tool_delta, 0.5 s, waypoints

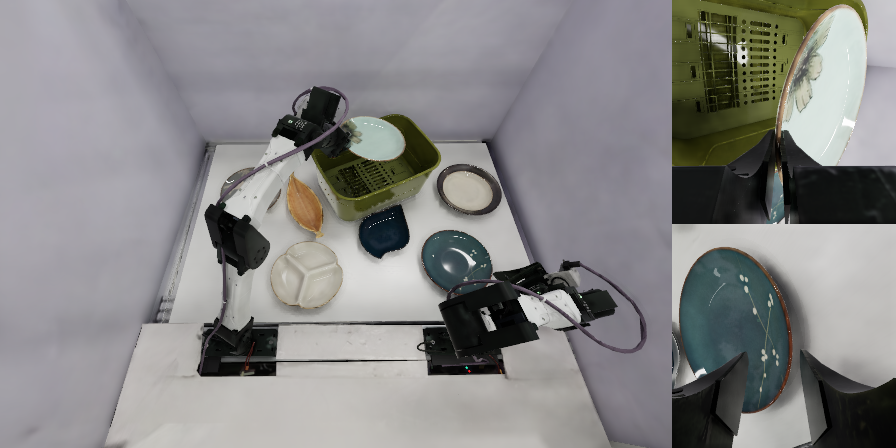R 472 770 259, 7 63 78, 63 58 -52, 43. L 24 584 590, 27 66 70, 65 -66 38, 5. Camera 854, 0 87 49, 100 0 0

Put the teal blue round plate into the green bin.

R477511525499500499500 L473479569509495513495
